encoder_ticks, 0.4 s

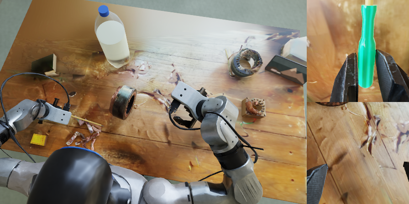R joints -66 -88 29 -20 46 65 68, 266 -172 217, 25 43 -87, 91 -42 6, 81. L joints -30 102 -55 -12 -4 2 -43, 223 298 22, 21 -3 -98, -96 16 -22, 17. Camera 85 -111 797, 30 5 -95, 16 -99 0
1296,1044,2379,1819,2568,2785,2824,81,1705,3205,1422,1913,2004,2069,1561,17

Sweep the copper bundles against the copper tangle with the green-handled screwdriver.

1296,1044,2379,1819,2568,2785,2824,82,1730,3245,1405,1868,1960,2113,1589,0
